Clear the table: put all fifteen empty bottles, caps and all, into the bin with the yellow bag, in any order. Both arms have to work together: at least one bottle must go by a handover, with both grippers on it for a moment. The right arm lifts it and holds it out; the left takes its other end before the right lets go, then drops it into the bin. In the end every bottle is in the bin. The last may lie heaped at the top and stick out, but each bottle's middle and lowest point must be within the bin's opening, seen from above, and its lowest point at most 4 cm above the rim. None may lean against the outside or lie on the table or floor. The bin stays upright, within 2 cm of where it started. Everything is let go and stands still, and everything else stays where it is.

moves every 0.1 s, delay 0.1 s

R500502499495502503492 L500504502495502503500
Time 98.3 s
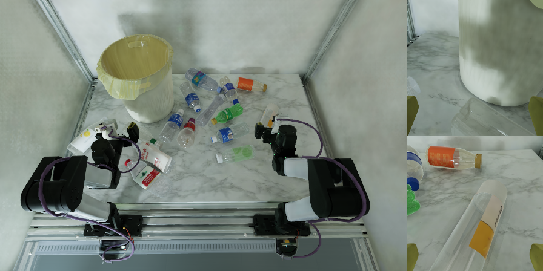C560 R569691375506539592600499494093 L413683368497513599599487505094

R500503498490503506492 L501509503490504506500
R499511493480506509500 L498517500482506510500
R499511491474508511500 L495518498477509513500
R497511488469511513500 L489518494473510514500
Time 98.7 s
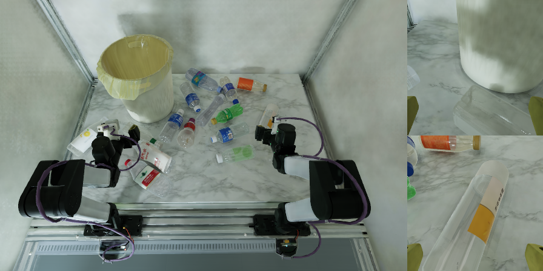C560 R569695373506551586600503492085 L413687368498525597600492504094

R496516482463512513500 L487519491470511514500
R495511480462514513500 L485523487467513513500
R495507480462515512500 L484525484464514512500
R494506480461516511500 L482520483464515510500
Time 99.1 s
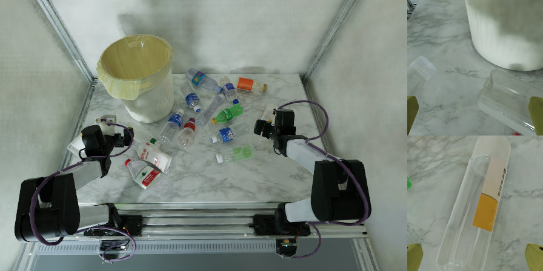C560 R568694374505574567597511480085 L406690367498549587600505499094

R493504479460516511500 L482513481465516509500
R492502484464516509500 L480511479464517508500
R492500488467515508500 L479512476462518507500
R492501493474511506500 L476511473460519506500
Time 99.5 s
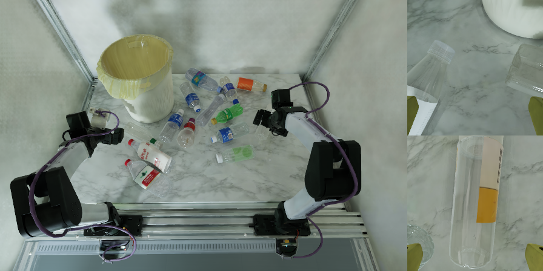C560 R566692375506591542592511463085 L397690366499572569598514487094

R493501497480509504500 L474508470459520505500
R494501499487506503500 L472505470459522503500
R494501501491503502500 L471503469459522502500
R496500499495501501500 L471503472462521500500
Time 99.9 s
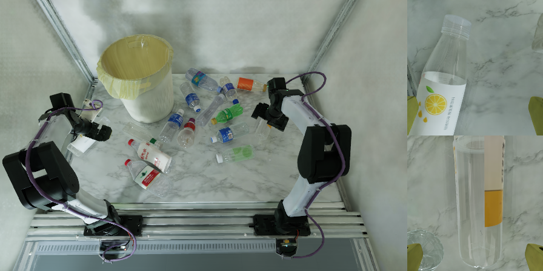C560 R565692379505596528589508454085 L385690366502591541594513468094

R497500496497499500500 L473504475466519499500
R498500495 L478505481473515498500
R497500494 L481506486479511497500
R497500493497499501500 L488505490485507497500
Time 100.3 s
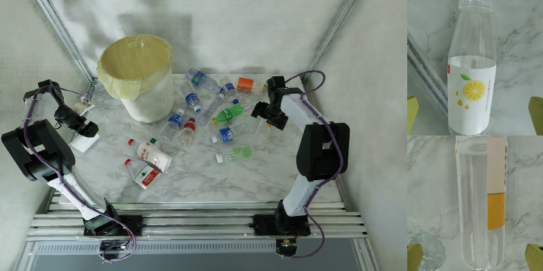C560 R565692380505596527588508454085 L374690367504598518588505452094

R497500493497499501500 L491505493490504497500
R497500493497499501500 L498503491494501497500
R498500494 L503502490496500497500
R498500495 L504501490496499497500
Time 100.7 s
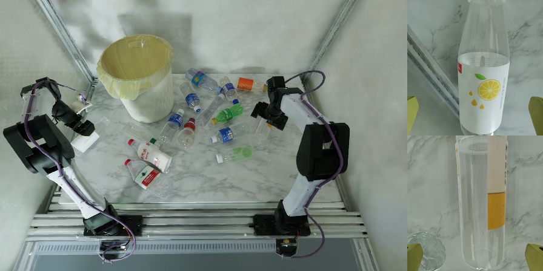C560 R565692379505596527589508454085 L370691368504599513586503450094

R499499497 L504501490496499497500
R500499499 L504501490496499497500
R500498500 L504501490496500497500
R500498501 L504501490496500497500
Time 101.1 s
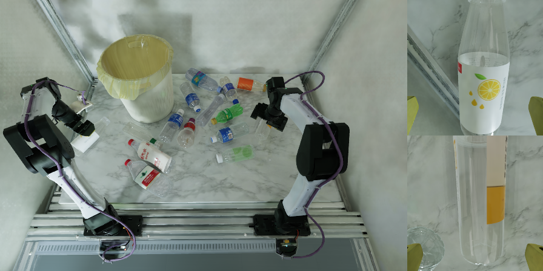C560 R564693378505597525589507454085 L370691368504599513586503450094

R500498502 L504501490496500497500
R500498502 L503501491497499497500
R500498502 L502501494498500498500
R500498502 L502501496
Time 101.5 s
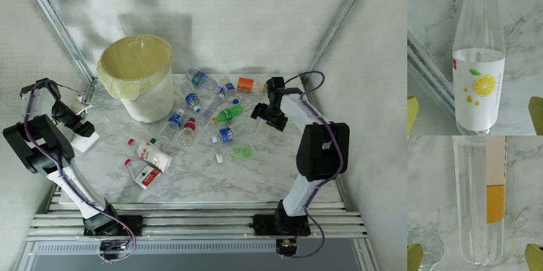C560 R564693378505597524589507454085 L371691366505599510587500450094

R500498502 L502501498
R500498502 L502501500
R500498502
R500498502
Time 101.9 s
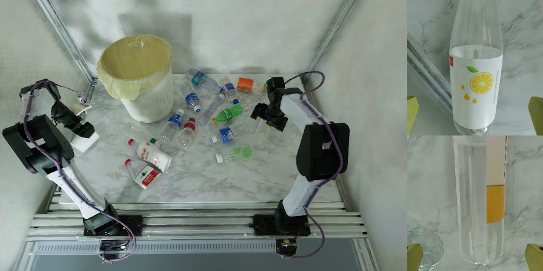C560 R564693378505597525589507454085 L371691366506599509587499450094

R500498502
R500498502
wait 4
R501511504503499500500
R501521509505498500500
R502534507505498500500
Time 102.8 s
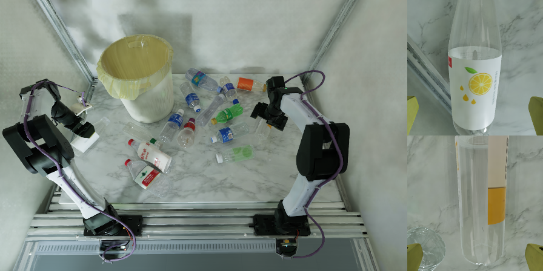C560 R564693379505596526589508455085 L371691366507599509587499450094

R504544503503498500500
R503546500500499500500
R502545499
R503542496498501500500
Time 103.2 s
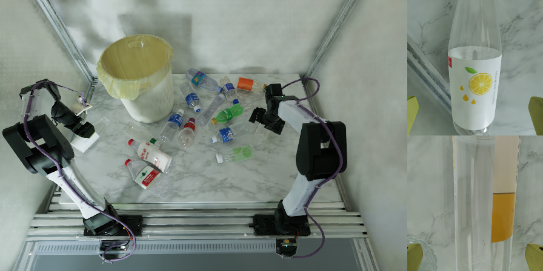C560 R564701379504596529590509458085 L371691366507599509587499450094

R503539492496501500500
R503531492496501500500
R503527491495501500500
R503522491496501500479
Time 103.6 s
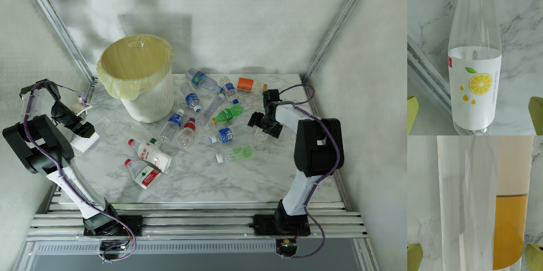C560 R564708379504596528590508458085 L371691366507599509587499450094

R503520491496501500479
R503514493497501500460
R502509495497502500460
R502509495497502500460
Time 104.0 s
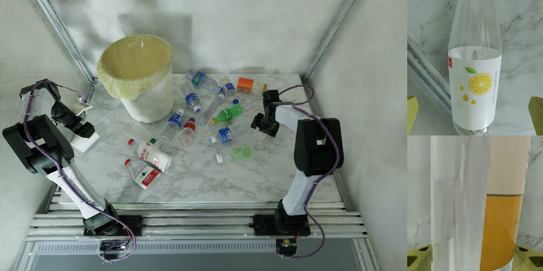C560 R564708378504596527590508458056 L371691366507599509587499450094

R502508495497502500460
R500493497501500500460
R497478499505498500460
R490455504511494500490
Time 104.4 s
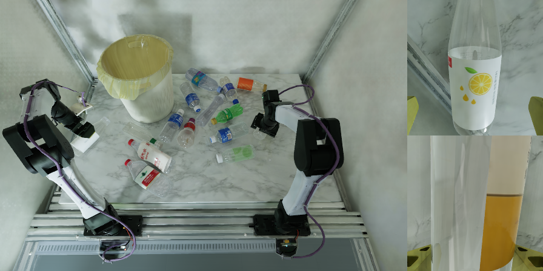C560 R564708378504596527590508458055 L371691366507599509587499450094

R483433509517491500490
R469418514523487500490
R460413517525485500490
R451416517526484501490
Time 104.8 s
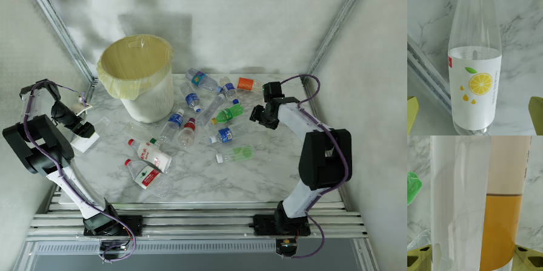C560 R557689381500590544594515469055 L371691366507599509587499450094

R446420518526484501490
R442432520524484502490
R439440524524485502490
R437438526526485502490
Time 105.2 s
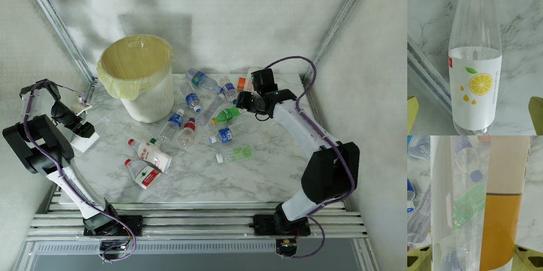C560 R538667385487578561597522492055 L371691366507599510587499450094

R435434527527486503490
R435432528528486504490
R436434529528487504490
R435437527528488504490
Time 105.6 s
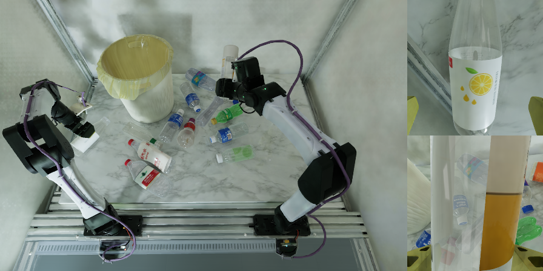C560 R515647389470562573595526517055 L371691366507599510587499450094

R433436526529488504490
R431434524530488505490
R431432523530488506490
R431431522532488508490
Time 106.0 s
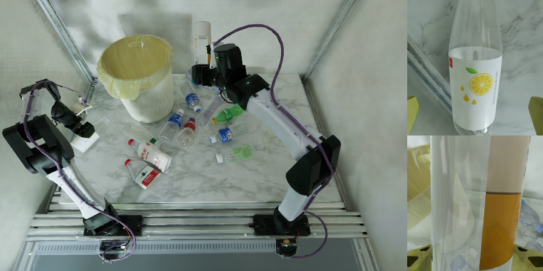C560 R493629392454542578589523540055 L371691366507599510587499450094

R430432521534488509490
R426440520536487510490
R421446519538487511490
R423470518535488510490
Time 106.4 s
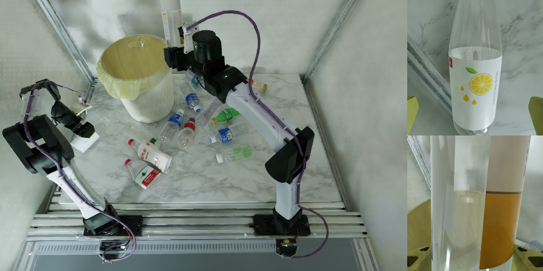C560 R470612397441516579581514557055 L371691366507599510587499450094

R428491517532489509490
R443513517524492506490
R456522518518494505490
R471520514512497504490
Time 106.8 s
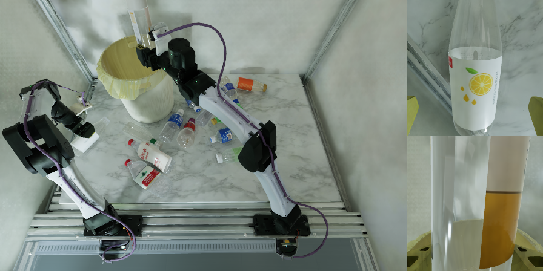C560 R447615403432496573573502568055 L371691366507599510587499450094

R481512510509498505490
R493498504505499505490
R500488500503500506490
R502486499503500505490
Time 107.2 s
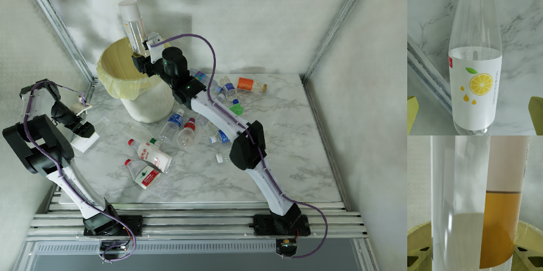C560 R442623406431495572572499569055 L371691366507599510587499450094

R501488499503500505490
R501488499503500505490
R501488499503500505490
R501488499503500505490
R501488499503500505490
R501488499503500505490
R501490500503500505490
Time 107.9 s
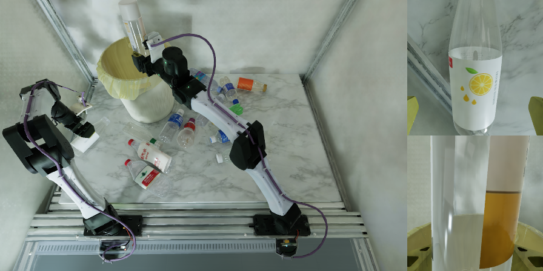C560 R442622406431494572572500569055 L371691366507599510587499450094

R501492500502500504490
R501496500
hold
R500503500
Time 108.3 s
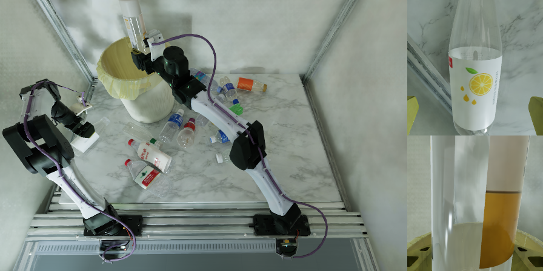C560 R443619406431489572572501569055 L371691366507599510587499450094

R500504501
R500505501
R500504500
R500504501
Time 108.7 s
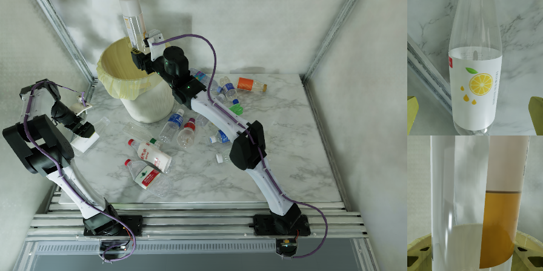C560 R443619406431489572572501569055 L371691366507599510587499450093

R500503500
hold
hold
R500500500500500499539 L497512504502501501500
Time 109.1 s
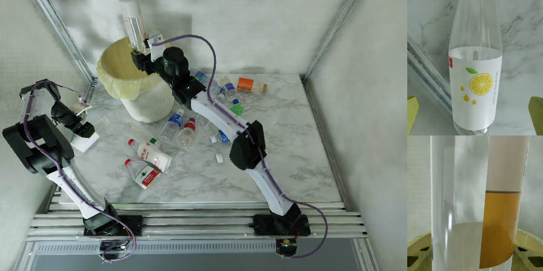C560 R442620406431489572572501569055 L371691366507599510587499450093

R500500500500500499539 L494523509504503503500
R513491494492503500532 L494535508504504502500
R525482488484506501500 L494539508504504502500
R540490479472511499500 L495539506502502501500
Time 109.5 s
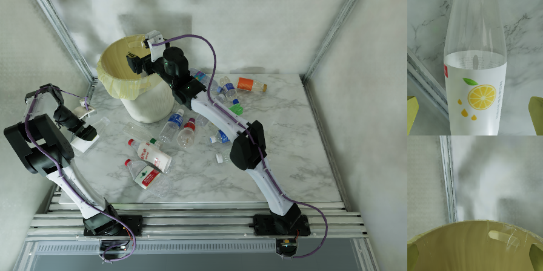C560 R443620405431493572572503569092 L371698366506599511586500448093

R553495472465516498500 L496539503
R563508466460520497500 L498535500499500499500
R567523465457522496500 L499531497498500499500
R565545470456524495489 L499523498498500498500
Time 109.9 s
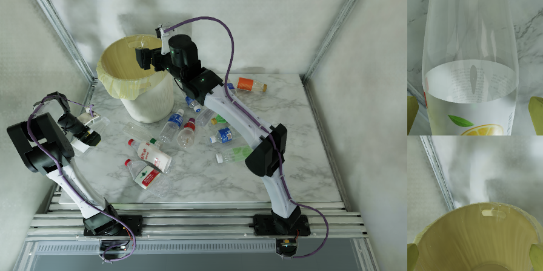C560 R458612396440513579579522557092 L371707365506599511585501447093

R563560474457525494489 L499518497497500498500
R554590483456525491494 L499514497497500498480
R548610489456526489500 L499511497498500498480
R543609491458526490500 L499505499499500499460
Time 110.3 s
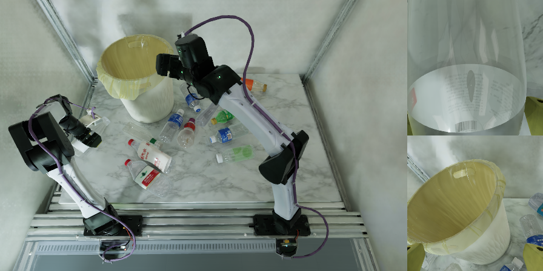C560 R473624387455545577588538529082 L371710365506599510585500447080

R545599493461528491500 L498500501499499499460
R542591497464529492500 L498499500499499499460
R537594499464529492500 L498499500499499499460
R533598500465529491500 L499482505504495499460
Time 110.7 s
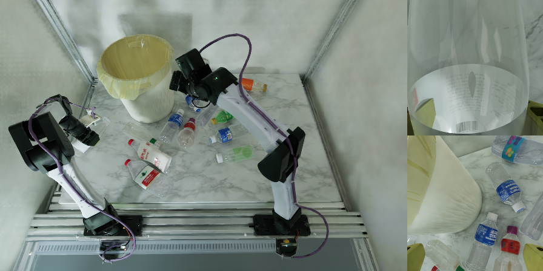C560 R483647384474572564592538494082 L371710365506599510585500447061

R531595499467528491500 L500465510508492498460
R528589499470526491500 L501444514513488497490
R526584499472524491500 L502423517518485497490
R522573499477519492500 L502405518522484498490
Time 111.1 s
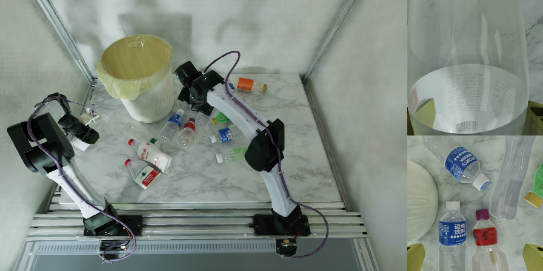C560 R489673386493589545588527462082 L372705367507599515587501451061

R520565498480515492500 L504398515524483497490
R517550497485510492500 L506399513524484497490
R513538498489506493500 L507402512523485497490
R512524496492502494500 L510405512523488497490
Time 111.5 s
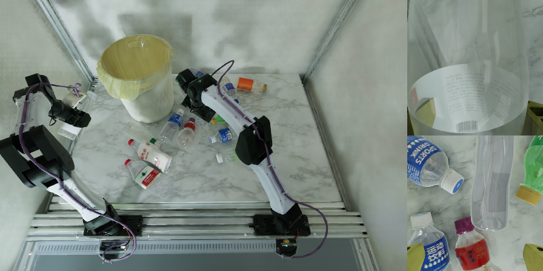C560 R492688388501594534583518447082 L373676372503592539593512464061

R512515495494500494500 L512406514524490498490
R511514495494500494500 L516409517523492500490
R511514495494500494500 L519411519523494501490
R512514495494500494500 L526418527521498503490
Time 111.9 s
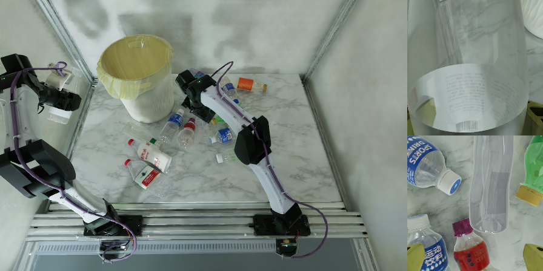C560 R492689388502594533583517447082 L374651376497582558595520477061

R512514495494500494500 L529426530520500504490
R512514495494500494500 L534426533521502506490
R511513496495500495500 L536428536521502507490
R509512497496500496500 L540431541522502507490
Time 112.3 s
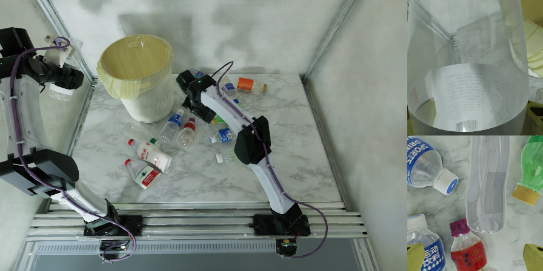C560 R493689388503595532583516446082 L386628385497568574593529476061

R506510497497499496500 L542436545522503506490
R503508497497499497500 L546445550522503505490
R502506498 L548447555524503504490
L550466561522502502490
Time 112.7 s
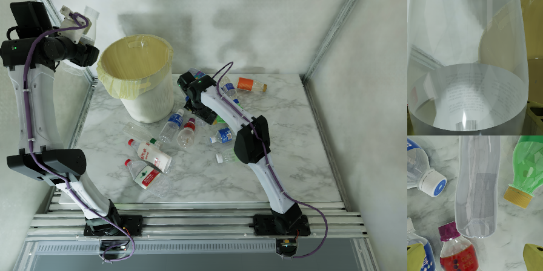C560 R495692387506596528583511446082 L404611397502553585588540473061

R499496500 L550483566519502501490
R499495501 L540518564509500500490
R499495501 L530542561502499499490
R499495501 L515544547499497499490
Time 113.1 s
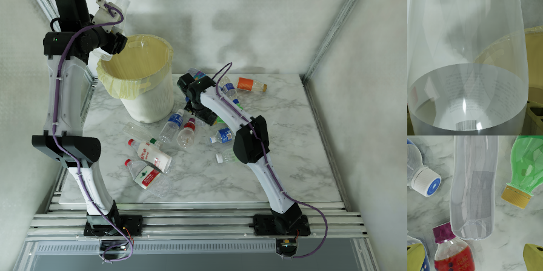C560 R495693387507596527584509446082 L423614414510547588584544468061

R499495501 L508537537499497499490
R499495501 L503521528502496499490
R499495501 L503510522504497499490
R499495501 L502494513506497499490
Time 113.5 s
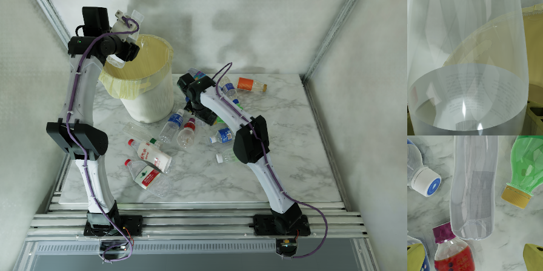C560 R495693387507596527584509446082 L426629422510555583583541463061

R499495501 L501482507508497499490
R499495501 L500482507507497499490
R499495501 L500483507507497499490
R499496501 L500482507507497499490
R499497501 L500484507507497499490
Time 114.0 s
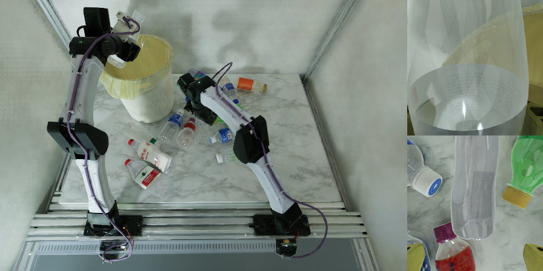C560 R495693387507596527584510446082 L426629422510554583583541463061

R500497500 L500484507507497499490
R500498500 L500484507507497499490
L500485507507497499490
L500486506506498499490
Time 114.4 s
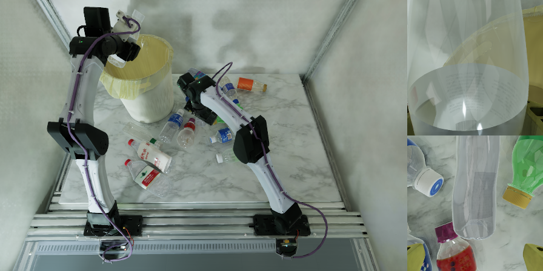C560 R495693387506596528584510446082 L426628422509553584584541464061

L499491505505499499490
L499494503
L499499502
L499503500
